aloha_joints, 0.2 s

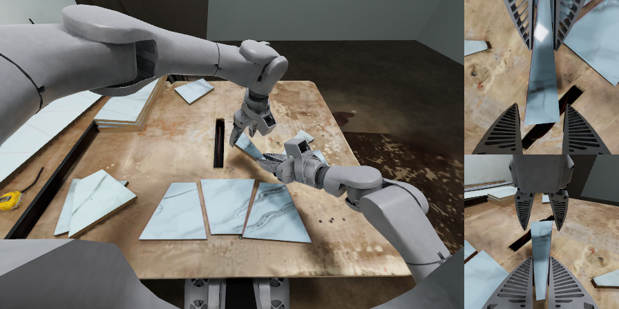R joints -96 -26 -2 -138 11 -48 22, 335 -86 108, 68 51 -53, 59 -80 0, 29. L joints -17 7 106 -74 10 16 -77, 434 -13 111, 21 15 -97, -58 81 0, 89. Base. Head 0 48. Camera -107 24 635, 66 0 -75, 0 -100 0
[-0.293, 0.130, 1.844, -1.288, 0.172, 0.274, -1.343, 0.74, -1.675, -0.451, -0.033, -2.414, 0.200, -0.838, 0.382, 0.24, 0.000, 0.000, 0.000, 0.000, 0.844]

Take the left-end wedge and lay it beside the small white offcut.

[-0.298, 0.132, 1.839, -1.298, 0.172, 0.280, -1.351, 0.75, -1.675, -0.451, -0.033, -2.414, 0.200, -0.838, 0.382, 0.00, 0.000, 0.000, 0.000, 0.000, 0.841]
